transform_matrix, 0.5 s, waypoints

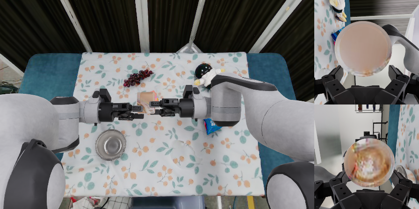R 495 40 181, -9 100 1, 0 1 -100, 79. L 474 77 185, 7 -100 -2, -1 -2 100, 85. Camera 253 5 865, 36 2 -93, 7 -100 0
right matrix: 0.996 -0.005 -0.090 0.495 0.090 0.006 0.996 0.040 -0.004 -1.000 0.006 0.181; gripper: 0.079
left matrix: 0.998 -0.009 0.066 0.474 0.066 -0.024 -0.998 0.077 0.010 1.000 -0.024 0.185; gripper: 0.085

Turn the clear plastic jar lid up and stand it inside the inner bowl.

right matrix: 0.996 -0.003 -0.090 0.495 0.090 0.005 0.996 0.040 -0.003 -1.000 0.006 0.181; gripper: 0.039
left matrix: 0.996 0.008 0.083 0.492 0.083 -0.005 -0.997 0.076 -0.007 1.000 -0.006 0.184
